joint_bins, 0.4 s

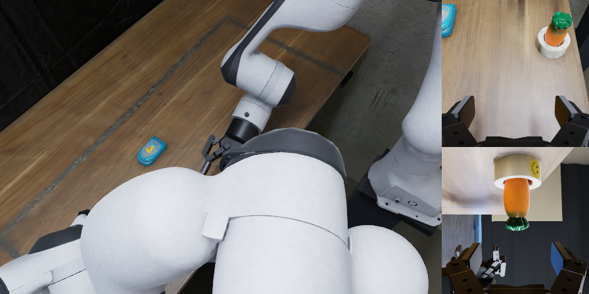R joints -18 25 34 -142 86 123 -26, 370 71 119, -11 94 -32, -99 -12 1, 68. L joints 13 10 11 -136 -44 118 99, 437 312 137, 0 -64 -76, -100 -1 0, 76. Camera 110 414 986, 31 -42 -86, -81 -59 0

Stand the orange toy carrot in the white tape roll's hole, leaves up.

done
